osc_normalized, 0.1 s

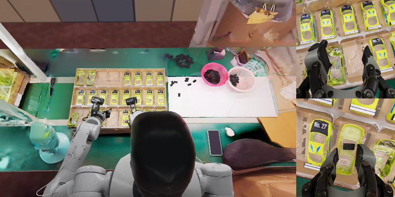R 407 91 108, 42 14 -90, 23 -97 -4, 35. L 426 279 185, 73 -17 -67, -22 -98 0, 65. Camera 29 29 1281, 39 -2 -92, -3 -100 1

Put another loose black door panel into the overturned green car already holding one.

[0.025, -0.053, 0.091, -0.001, -0.103, 0.014, 0.57, 0.000, 0.000, 0.000, 0.000, 0.000, 0.000, -0.05]
